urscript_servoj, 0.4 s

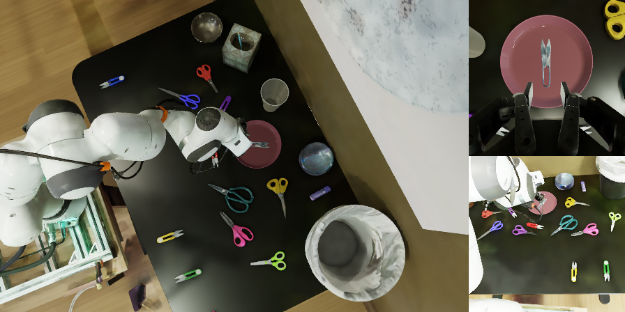R joints 5 38 -8 -115 -16 170 40, 670 -38 93, 29 -13 -95, -45 -89 -2, 45. Camera 559 -240 1414, 4 12 -99, 93 -37 -1
servoj([0.0788, 0.6694, -0.1429, -2.0005, -0.2727, 2.9588, 0.6957])
rq_move(127)

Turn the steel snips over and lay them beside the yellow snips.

servoj([0.1301, 0.7862, -0.2007, -1.9555, -0.2964, 3.0440, 0.7340])
rq_move(128)
